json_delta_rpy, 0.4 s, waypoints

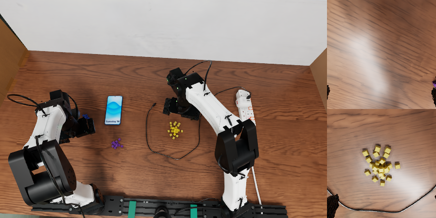R 353 -56 117, 1 1 -100, -16 -99 -1, 92. L 250 355 87, -1 -1 -100, 39 -92 0, 95. Camera -13 16 884, 46 0 -89, 5 -100 2

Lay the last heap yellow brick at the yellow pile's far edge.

{"right": {"position": {"x": -32.2, "y": 4.5, "z": 22.0}, "rotation": {"roll": -0.4, "pitch": -1.3, "yaw": 36.4}, "grip": 1.00}, "left": {"position": {"x": 0.1, "y": 0.2, "z": -0.5}, "rotation": {"roll": 0.1, "pitch": -0.1, "yaw": 0.0}}}
